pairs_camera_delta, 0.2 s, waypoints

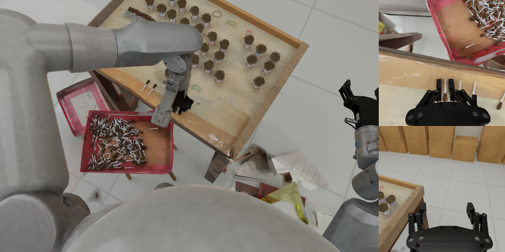R 438 -92 656, 26 -79 55, 96 26 -9, 69. L -37 -53 832, -7 48 87, -92 -36 12, 12. Camera 791, 0 -32 -95

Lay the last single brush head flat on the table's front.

L: position x=+0 y=+0 z=+0 rotation rx=+0.1 ry=-0.1 rz=-0.1 grip=+1
